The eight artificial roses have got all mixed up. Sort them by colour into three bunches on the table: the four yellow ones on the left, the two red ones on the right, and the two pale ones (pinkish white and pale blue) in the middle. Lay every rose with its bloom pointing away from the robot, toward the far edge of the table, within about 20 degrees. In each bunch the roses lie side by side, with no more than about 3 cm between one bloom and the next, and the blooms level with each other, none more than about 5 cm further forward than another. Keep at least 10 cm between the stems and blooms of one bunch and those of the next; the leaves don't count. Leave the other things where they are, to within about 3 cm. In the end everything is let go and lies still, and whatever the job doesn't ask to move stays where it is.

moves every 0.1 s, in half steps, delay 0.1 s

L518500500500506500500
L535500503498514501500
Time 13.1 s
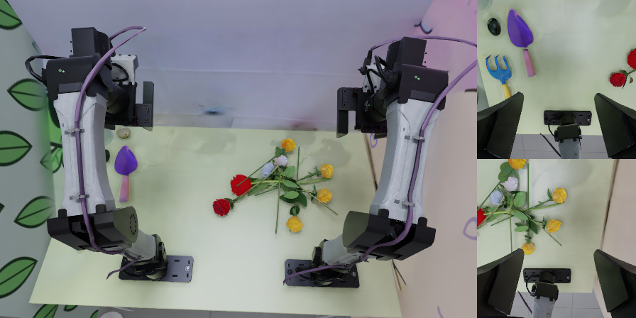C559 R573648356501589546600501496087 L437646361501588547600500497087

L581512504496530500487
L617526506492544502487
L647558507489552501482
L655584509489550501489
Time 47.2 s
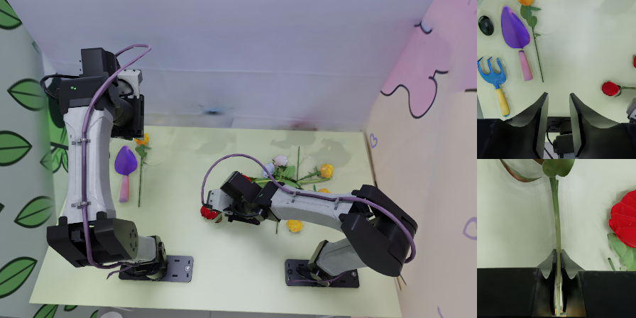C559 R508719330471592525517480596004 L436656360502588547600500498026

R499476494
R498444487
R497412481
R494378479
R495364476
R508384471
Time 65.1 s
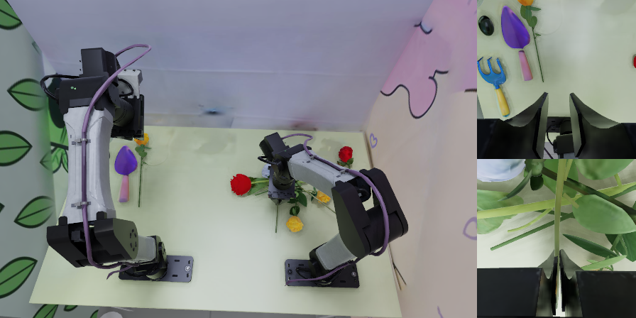C559 R532718342502599516599500487002 L436656360502588547600500498026

R504390494
R508378485
R510392475
R515412468492500497499
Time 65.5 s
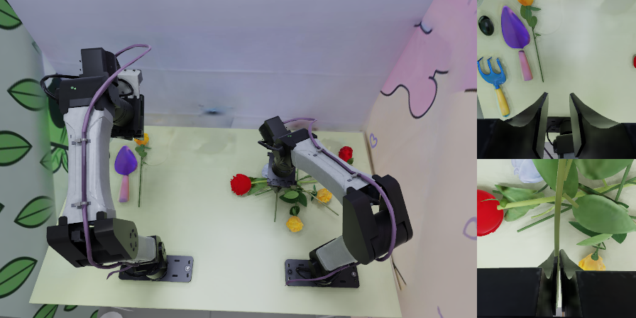C559 R530703346500598520599503487002 L436656360502588547600500498026

R518446464491500496499
R517468467491502496499
R512478471495500498499
R510480479
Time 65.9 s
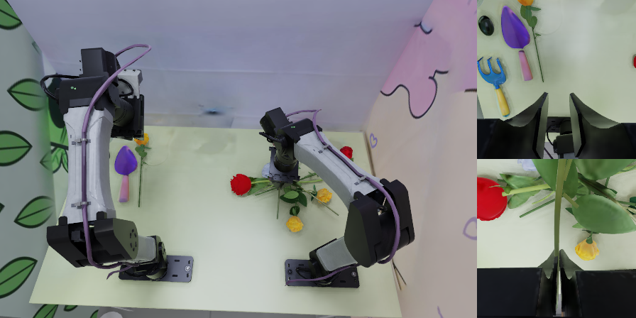C559 R531697344501599517599501487002 L436656360502588547600500498026

R508480485
R507480487
R507480487
R507480487
R507480487
R507480487
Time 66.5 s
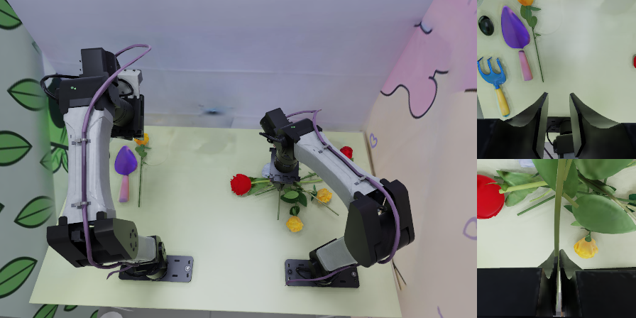C559 R531697343502599516599500487002 L436656360502588547600500498026

R505482488
R503486492
R500494496
hold
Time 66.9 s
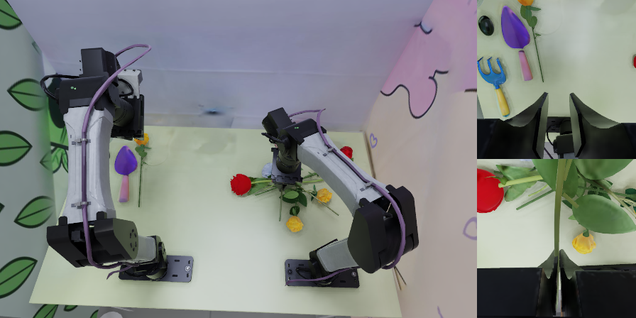C559 R532694342501599517599501487002 L436656360502588547600500498026

hold
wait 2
R486498512
R471498522502502499499
R434500551506504499499
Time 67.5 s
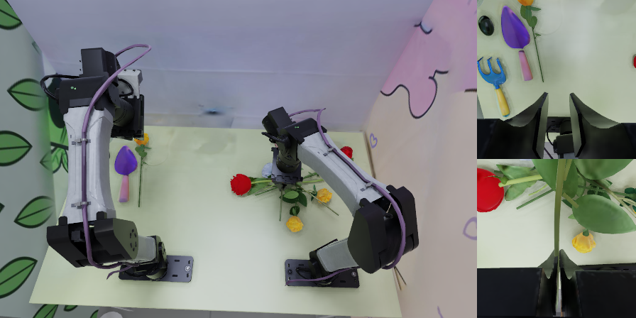C559 R532693342501598518599501488002 L436656360502588547600500498026

R403512569505506497499
R383518588508512494499
R379518601512520492499
R392526597514524493499
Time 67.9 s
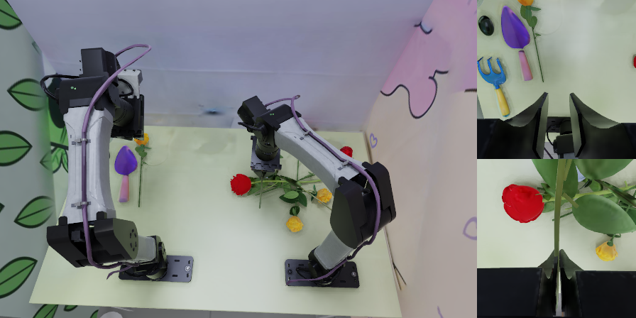C559 R515692352499598520599503489002 L436656360502588547600500498026

R409536586514526493499
R441570561509524491499
R454596550509520491499
R471620537507516492499
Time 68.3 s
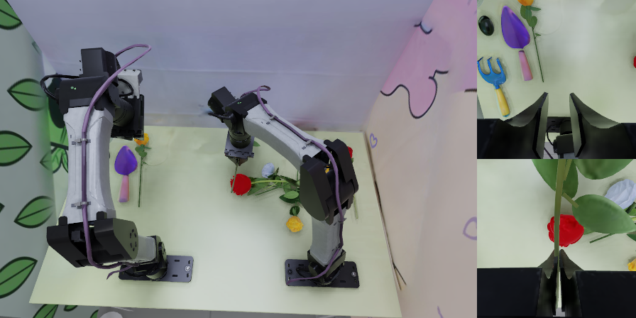C559 R501695363502597524598502482002 L436656360502588547600500498026

R480632532508512494499
R489628523508508494499
R491616522508506494499
R489590523509506495499
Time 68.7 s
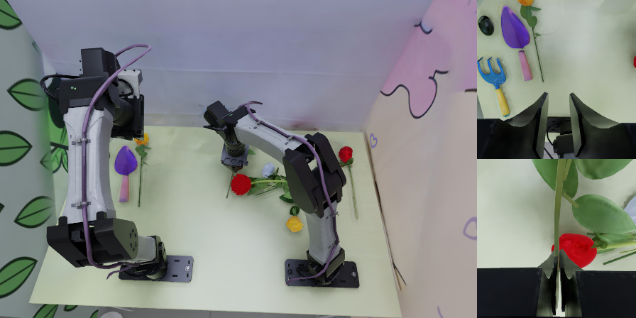C559 R499710365505597523598500479002 L436656360502588547600500498026

R490572521508506498499
R495556516507506496499
R496550511504504494499
R501546506503504492499
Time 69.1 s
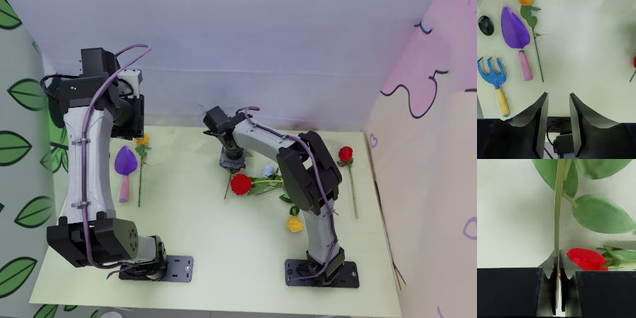C559 R497715367503597526598503478002 L436656360502588547600500498026

R503546505503504492499
R503540505503504492499
R503540505503504492499
R504540504503504492499
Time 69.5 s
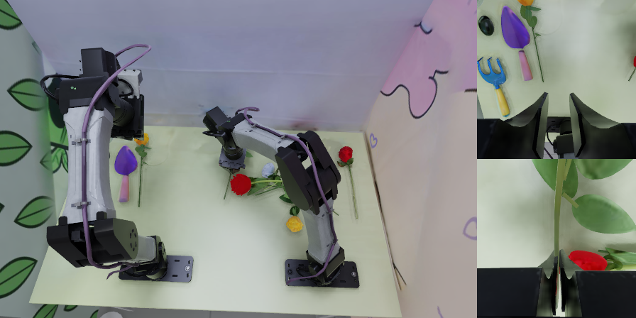C559 R497715367503596526598503478002 L436656360502588547600500498026

R504540504503504492499
R504540504503504492499
R504540503503504492499
R504540503503504492499
R504536500501504493499
R506532499501504493499
R507530501499504494499
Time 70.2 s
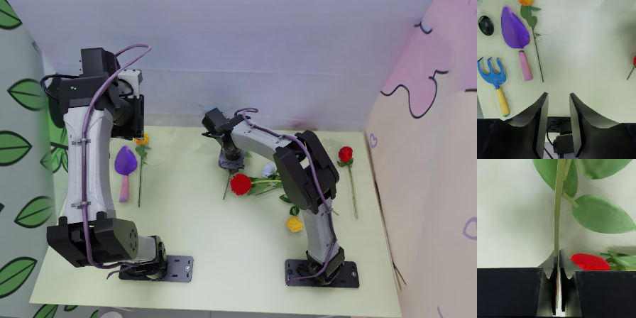C559 R496717368504596527597502478002 L436656360501588547600500498026

R507530501499504494499
R506530499499504494499
R506530499499504494499
R506528499499504494499
R506528499499502494499
R506528499499502494499
R506528499499502494499
R506528499499502494499
R506528499499502494499
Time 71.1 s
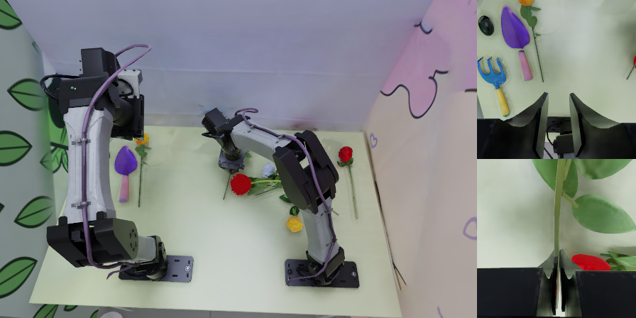C559 R496717368504596527597502477002 L436656360501588547600500498026

R506524499
R504516500
R502506499
hold
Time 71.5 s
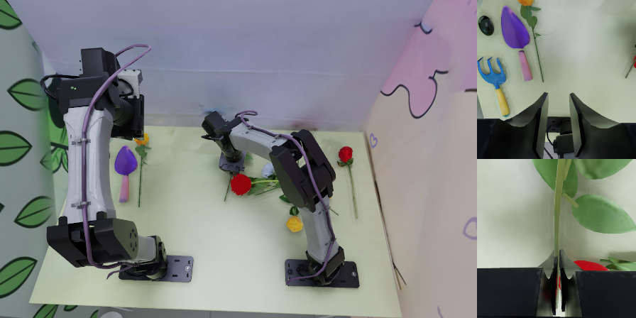C559 R497720368507596526597499477002 L436656360501588547600500498026

hold
hold
R500502500503502501525
R500502500503502501525
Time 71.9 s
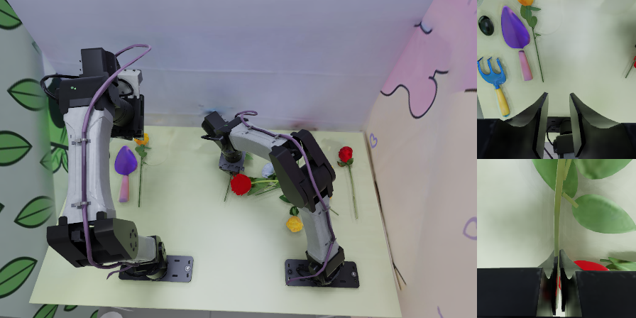C559 R497720368507596527597500477004 L436656360501588547600500498026

R502502499500500500519
R512504496
R513502495
R513502495
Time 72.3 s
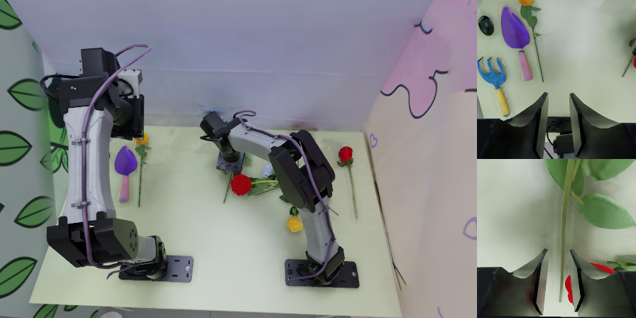C559 R495720369505596529597502477025 L436656360501588547600500498026

R513502495
R513488495
R513474495
R513436494
R512396492
R534376483499484498500
R558368473503468501500
R608394443503442501500
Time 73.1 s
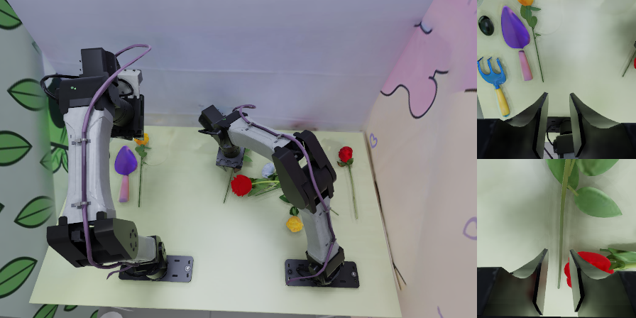C559 R497712368506596528598500479025 L436656360501588547600500498026

R642424426503422501500
R654456414501408502500
R639468425504400507500
R624472435506398513500
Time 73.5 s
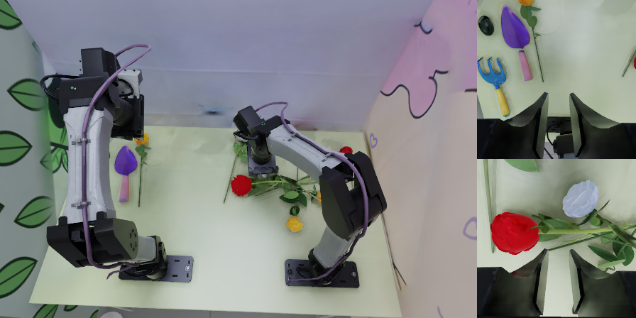C559 R522704355502597526600496509025 L436656360501588547600500498026

R621474439510400515500
R621476437510408515500
R621478433510414515500
R611480431509424513500
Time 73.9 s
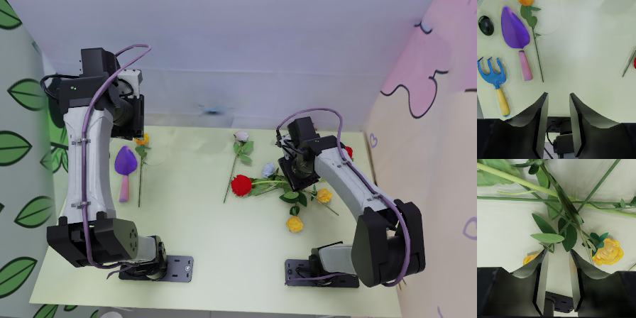C559 R548703345491596526591497542025 L436656360501588547600500498026

R601484425506434513500
R571488433505444513500
R550488443505452513500
R518498460505460513500
